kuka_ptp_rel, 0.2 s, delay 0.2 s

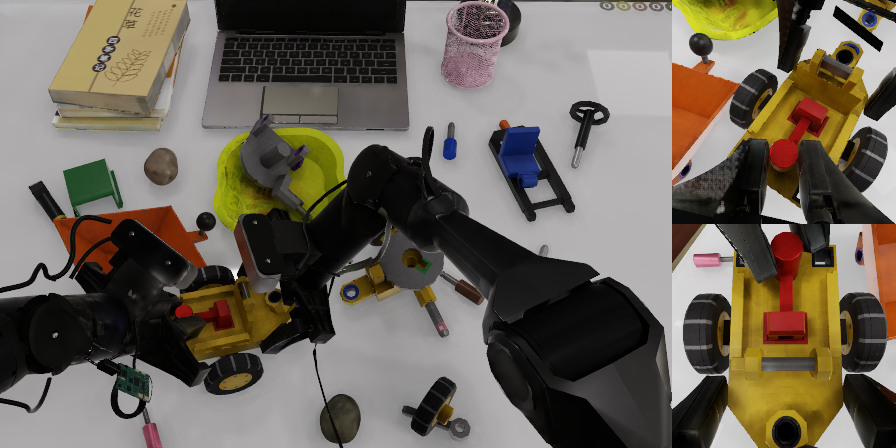R joints 25 129 -100 46 63 -100, 355 40 50, -22 62 -75, 94 33 0, 74. L joints -25 93 -50 -23 21 36, 326 120 89, 48 -34 -81, -66 -75 -8, 17. Camera 6 -37 726, 56 -1 -83, -1 -100 0

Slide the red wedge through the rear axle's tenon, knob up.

R: PTP_REL {A1 0.00, A2 0.05, A3 0.08, A4 0.04, A5 -0.09, A6 -0.10}
R: GRIP(67.0)
L: PTP_REL {A1 -0.55, A2 0.75, A3 0.40, A4 -5.40, A5 -1.76, A6 4.53}
L: GRIP(0.0)
